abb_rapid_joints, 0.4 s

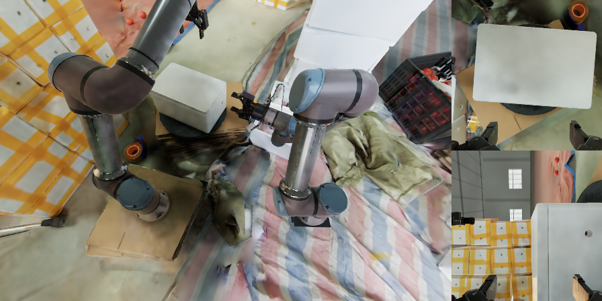R joints 92 -59 135 -255 -28 271, 429 12 393, 43 90 -1, -1 0 -100, 88. L joints 61 -67 44 -67 -90 -6, 616 187 583, 0 0 -100, 37 93 0, 87. Camera -181 33 1061, 47 0 -88, 2 -100 1
T_ROB_R: MoveAbsJ [91.8,-58.9,134.7,-255.0,-27.8,270.6], vmax, fine, tool0;
T_ROB_R: g_MoveTo 87.6;
T_ROB_L: MoveAbsJ [61.5,-66.8,44.1,-66.9,-89.8,-6.4], vmax, fine, tool0;
T_ROB_L: g_MoveTo 87.0;

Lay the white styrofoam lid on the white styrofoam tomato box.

T_ROB_R: MoveAbsJ [91.0,-60.0,135.4,-254.6,-27.0,270.6], vmax, fine, tool0;
T_ROB_L: g_MoveTo 87.1;
